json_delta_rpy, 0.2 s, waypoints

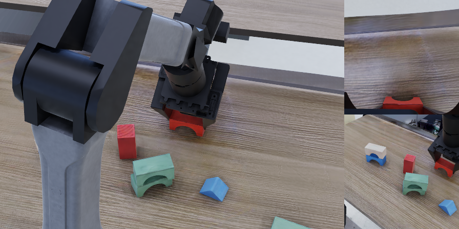R 365 -84 27, 43 -5 -90, -9 -100 1, 57. Camera -249 -186 764, 64 13 -76, 20 -98 0

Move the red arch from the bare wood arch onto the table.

{"arm": {"position": {"x": -2.1, "y": 0.6, "z": -5.4}, "rotation": {"roll": 0.4, "pitch": 0.9, "yaw": 0.1}, "grip": 0.63}}
